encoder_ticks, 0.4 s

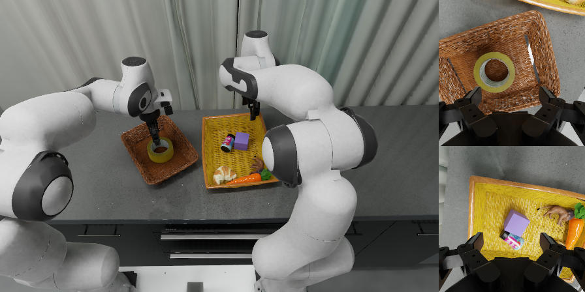R joints 2 6 6 -110 -1 116 39, 579 -224 205, 0 0 -100, -97 -24 0, 85. L joints -5 -5 -13 -127 -1 121 12, 487 140 184, 0 0 -100, -96 -26 0, 85. Camera -218 -88 982, 62 -1 -78, -4 -100 -1
2070,2116,2114,795,2041,3369,2489,85,1991,1990,1900,608,2034,3430,2189,85

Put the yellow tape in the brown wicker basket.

2070,2116,2114,795,2041,3369,2489,85,1992,1986,1897,606,2032,3428,2190,85
